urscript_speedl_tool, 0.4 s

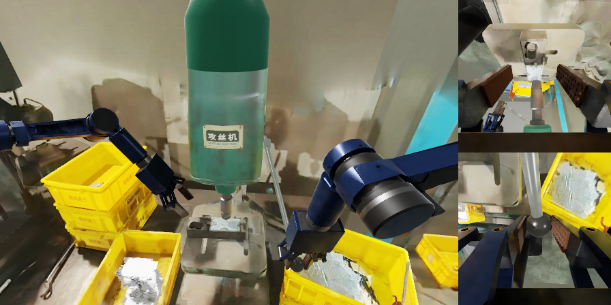R 158 472 312, 0 98 20, 100 1 -2, 34. L -125 472 496, 56 83 -3, 5 0 100, 63. Base. Camera 866, 0 50 87, 100 0 0

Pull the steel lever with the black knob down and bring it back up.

speedl(in_tool([-0.029, -0.003, -0.143, -0.01, 0.01, 0.00]), a=5) # right
rq_move(166) # right
speedl(in_tool([0.000, 0.000, 0.000, 0.00, 0.00, 0.00]), a=5) # left
rq_move(39) # left
set_base([0.000, 0.000, 0.002])
